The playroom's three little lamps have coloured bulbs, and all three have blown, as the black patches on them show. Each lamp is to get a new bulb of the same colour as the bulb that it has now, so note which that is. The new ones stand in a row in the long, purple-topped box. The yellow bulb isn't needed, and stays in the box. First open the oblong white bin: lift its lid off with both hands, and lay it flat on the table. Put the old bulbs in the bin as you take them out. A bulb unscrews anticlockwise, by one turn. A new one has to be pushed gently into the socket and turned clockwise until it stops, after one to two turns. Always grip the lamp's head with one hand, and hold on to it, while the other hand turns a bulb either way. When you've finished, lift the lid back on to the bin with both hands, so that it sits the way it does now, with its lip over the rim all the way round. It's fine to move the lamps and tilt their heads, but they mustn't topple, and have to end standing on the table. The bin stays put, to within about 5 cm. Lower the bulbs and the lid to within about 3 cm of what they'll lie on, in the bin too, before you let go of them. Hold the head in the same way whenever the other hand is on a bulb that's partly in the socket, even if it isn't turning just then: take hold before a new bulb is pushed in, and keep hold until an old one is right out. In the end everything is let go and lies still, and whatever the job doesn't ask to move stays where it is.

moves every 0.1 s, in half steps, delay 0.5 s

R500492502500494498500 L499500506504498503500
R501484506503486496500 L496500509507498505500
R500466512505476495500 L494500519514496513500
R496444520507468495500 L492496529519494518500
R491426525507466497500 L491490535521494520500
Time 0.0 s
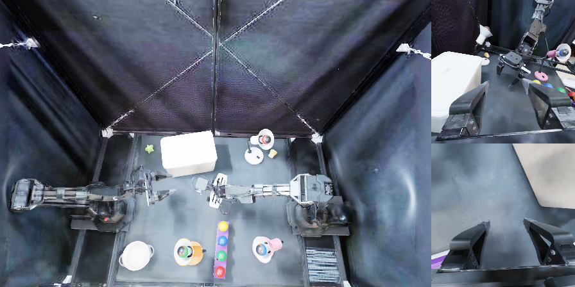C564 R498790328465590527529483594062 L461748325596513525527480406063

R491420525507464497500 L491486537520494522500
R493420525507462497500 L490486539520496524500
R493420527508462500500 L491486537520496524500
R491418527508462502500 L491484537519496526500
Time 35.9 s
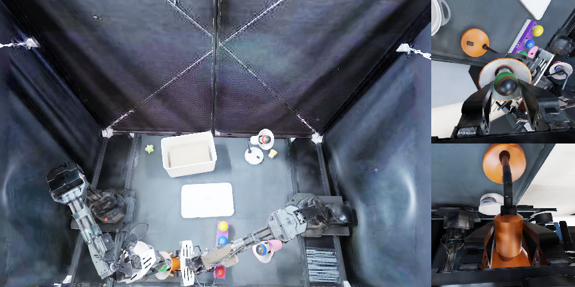C564 R459772249435576495509501400035 L456754247556583507566451556040

L499500496428396492490
L499498494428396492490
L497498493428396492490
L497500493428396492490
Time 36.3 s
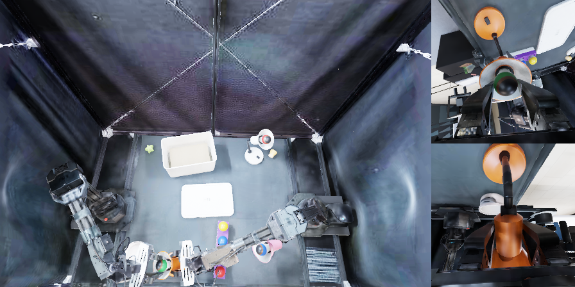C564 R459772249435576495509501400035 L456754247556583506510485598040

L499498494426396492490
L500498492426396492490
L500498492426394492490
L502498492426394492490
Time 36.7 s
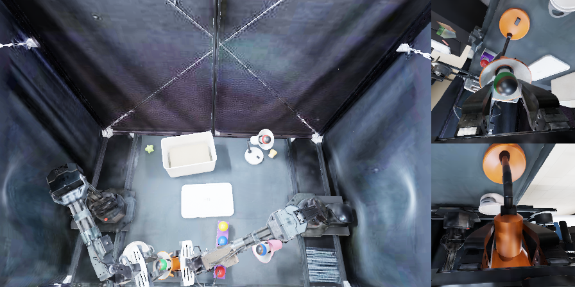C564 R459772249435576495509501400035 L456753247556583507447529580040

L502498492427396490490
L503498494427396490490
L503496494425394489490
L503496494426394492490
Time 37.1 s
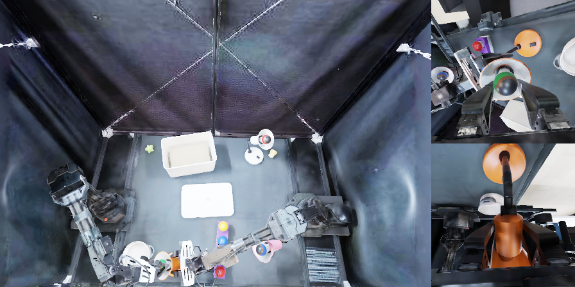C564 R459772249435576495509501400035 L455753247556583507417555511040

L505496497426394492490
L505496497426394492490
L504496499427394490490
L506496499427394490490
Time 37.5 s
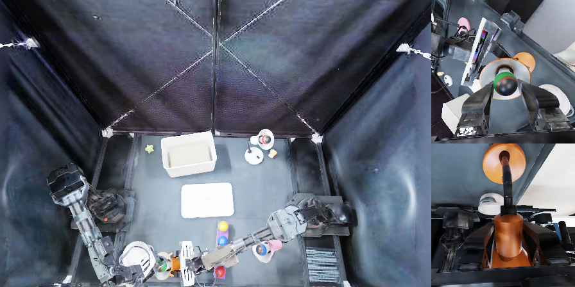C564 R459772248435576495509501400035 L455753247556582507440547435040

L504496501427396490490
L504496501429396490490
L504496501429396490490
L504498503429396490490
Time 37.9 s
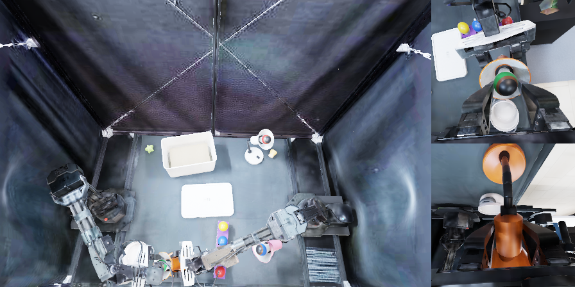C564 R459772248435576495509501400035 L455753247555583507502508400040

L504498503431396491490
L501498504431396491490
L501500504431396491490
L499496504458436494490
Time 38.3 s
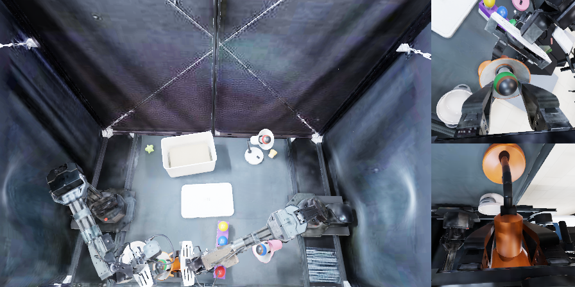C564 R459772248435576495509501400035 L455753247555583507563464431040

L496496501484476497490
L492488500498494500490
L488482500
L488480498
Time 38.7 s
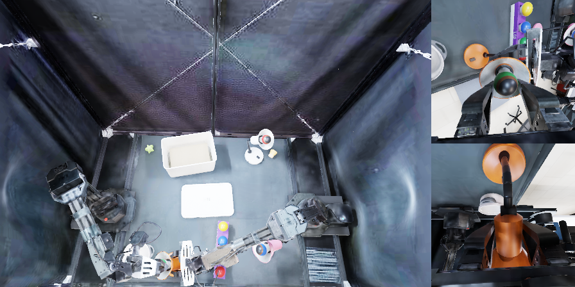C564 R459772249435576495509500400035 L455753247555583506583444507040

L488480498
L490484498
L493486497
L494488497
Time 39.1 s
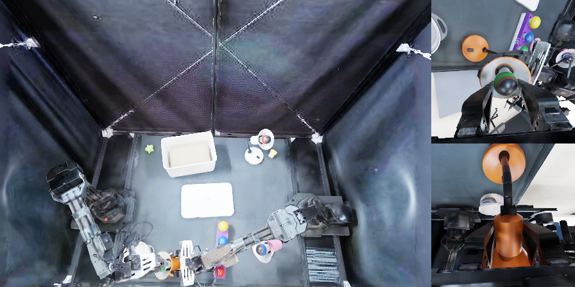C564 R459772249435576495508500400035 L455752247555583507578445529039

L494490497
L494490499
L494490499
L496492499
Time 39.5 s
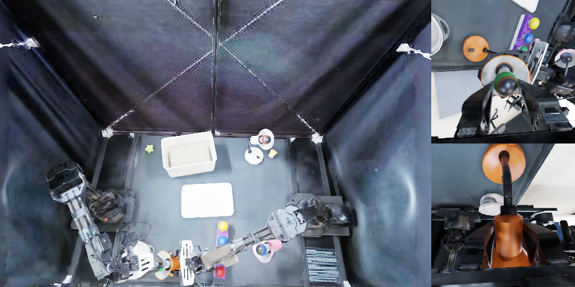C564 R459772249435576495508500400035 L454751247555583508578445529039

L498494498
hold
hold
hold
hold
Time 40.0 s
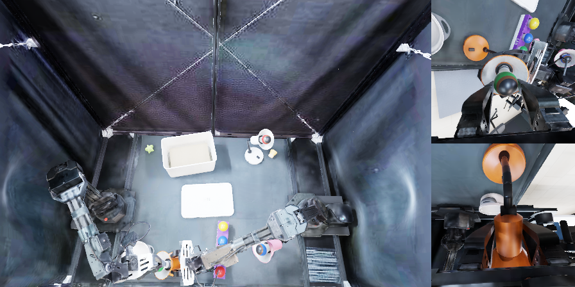C564 R459772249435576495508500400035 L453750247555583507578445529039

L494490499
L488480498
L474458499
L464446497498498500490
L462442507496496499490
L464446517496492501490
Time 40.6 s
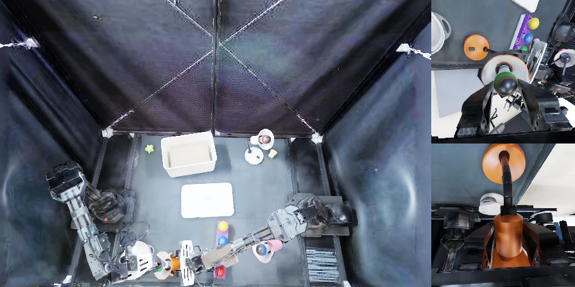C564 R459772249435576495509501400035 L453750247555583507578446530039

L478462539495490503490
L488478551495488503490
L501492559495488503490
L507506567497488506490
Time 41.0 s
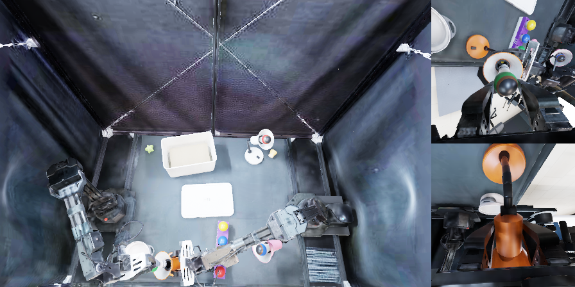C564 R459772249435576495509501400035 L448743247555583508578446531039

L509514567497488506490
L509518567499488506490
R500502500500500500529 L510518565499488504490
R500502500500500500529 L512518565499488504490
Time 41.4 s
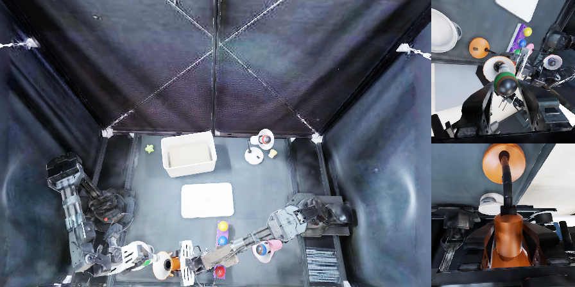C564 R459772249435576495509501400035 L444735254554584507576448538039

R500500500500500500524 L512520563497490506490
R498500508500502500506 L512520563499488506490
R495500513 L512520563499488506490
R495502513 L512520563499488506490
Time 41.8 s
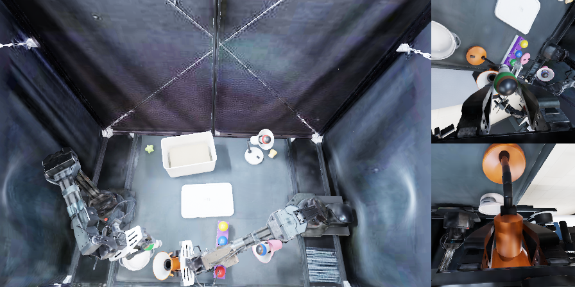C564 R459772249435576495509501400036 L446735266552585509573451546039

R506492511 L514522564497488506490
R514482513 L512522563497488506490
R530458512 L512522563499488506490
R543432510 L512520563499488506490
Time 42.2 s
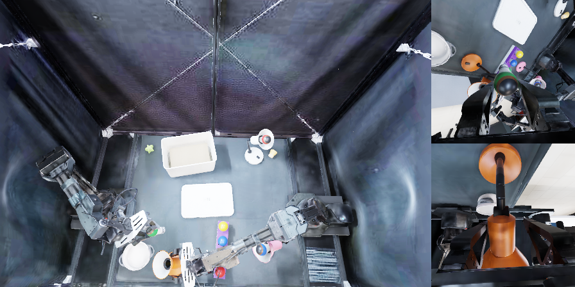C564 R459772247435576494510501400061 L448736277550586510570453554039

R551424510 L512522562499488506490
R553426508 L512522562497488506490
R554438515500502500500 L514522562497488506490
R551444522 L514522564497488506490
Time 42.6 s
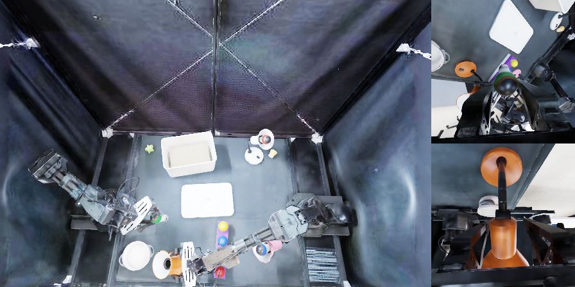C564 R461773248436577495509501400061 L450737289548587512566455560039

R549452530500504500500 L514522564497488506490
R548454534500504502500 L514522564497488506490
R550462538498506502500 L514522564497486507490
R548466544498506500500 L514524562497486507490
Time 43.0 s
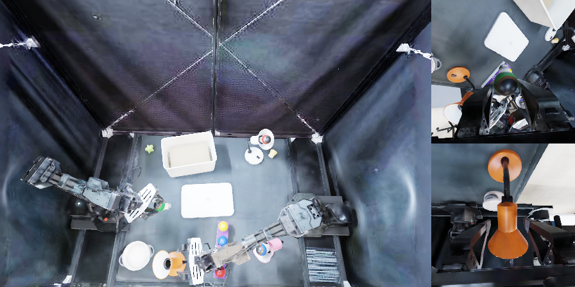C564 R469762251436576495508501400061 L452738300546588514562457566039

R548472548500506500500 L514522562497488506490
R550476548500506500500 L518518563495488503490
R552482549500506500500 L518514565495488503490
R552488549500508500500 L518514565495486503490
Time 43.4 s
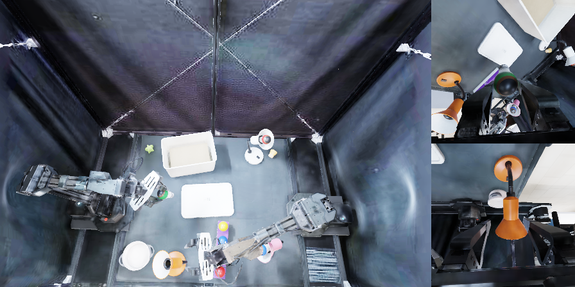C564 R477754255436576496507501400061 L453739312544588515557459571039

R552494549500508500500 L520512565495488503490
R550498548500506500500 L520512567495488503490
R549502550500506498500 L518512567495486503490
R549504550500506498500 L518510567498486502490
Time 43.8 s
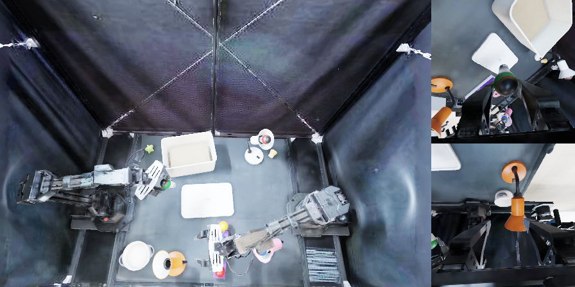C564 R486749262435576498504500400061 L455741323541590517552462577039

R552506549500506498500 L518512565498488502490
R552512547502506498500 L518512567496488501490
R552514547 L517510569496488501490
R550514548500506498500 L517510569498486502490
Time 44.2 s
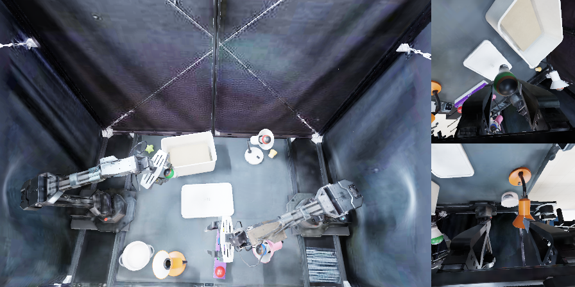C564 R495746270435576500500500400061 L457743334538591518546465582039

R550518548500506498500 L518510567498486502490
R550520548501506496500 L518510567498488502490
R550524546501506496500 L515510568498488500490
R550526546501506496500 L516510566498488500490
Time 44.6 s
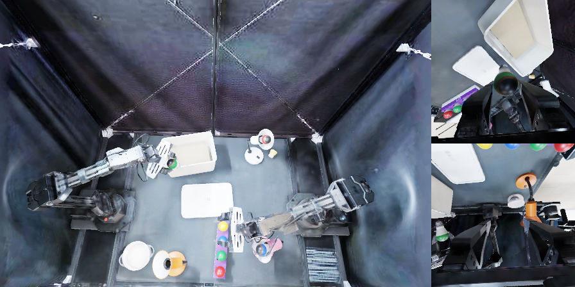C564 R504745278435576502497500400061 L459744346535592520539467586039

R547528544501504496500 L512510553498490500490
R543530539501504496500 L511508539498494500490
R531530530 L510504524
R524530523501504496500 L506504513
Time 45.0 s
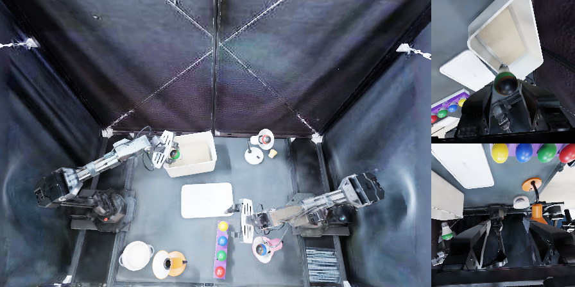C564 R514746286434575504493500400061 L461745357532592521532468589039

R521528520 L504502509
R519528520501502494500 L503502505
R515528519501502494500 L503502505
R513526515501502494500 L503502505
